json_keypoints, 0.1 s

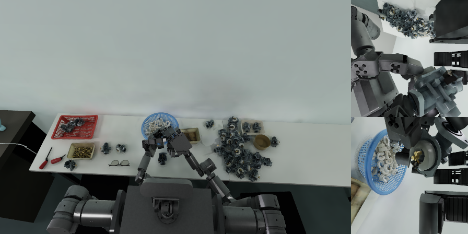R 468 35 265, 60 50 -62, -70 -5 -72, 43, tips -58 -68 135, -84 -141 146, -40 -123 128, -6 -90 64. L 465 48 254, 4 -89 45, 78 -26 -57, 64, tips -58 71 137, -77 161 130, -34 142 123, -11 105 33. Camera -96 -32 1284, 57 3 -82, 4 -100 0
{"right": {"points": [395.5, -24.6, 339.3, 489.9, 37.0, 287.4, 445.9, 33.9, 242.1], "thumb": [-58.4, -68.2, 134.8], "index": [-83.8, -141.3, 146.0], "middle": [-40.4, -122.5, 128.1], "ring": [-5.5, -90.0, 64.2]}, "left": {"points": [460.5, 154.9, 199.9, 497.7, 37.1, 230.2, 432.2, 59.2, 278.7], "thumb": [-58.1, 70.7, 136.9], "index": [-76.7, 161.0, 130.3], "middle": [-34.2, 141.8, 123.3], "ring": [-11.0, 104.9, 32.7]}}

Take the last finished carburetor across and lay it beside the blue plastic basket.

{"right": {"points": [395.5, -24.6, 339.3, 500.7, 37.7, 298.4, 435.1, 33.2, 231.1], "thumb": [-58.8, -53.4, 144.1], "index": [-83.9, -141.5, 146.0], "middle": [-53.6, -149.6, 141.1], "ring": [-5.6, -89.9, 63.8]}, "left": {"points": [460.5, 154.9, 199.9, 489.9, 39.7, 235.9, 440.0, 56.5, 273.0], "thumb": [-58.0, 70.7, 137.0], "index": [-76.4, 160.4, 130.3], "ring": [-11.1, 104.9, 32.3]}}
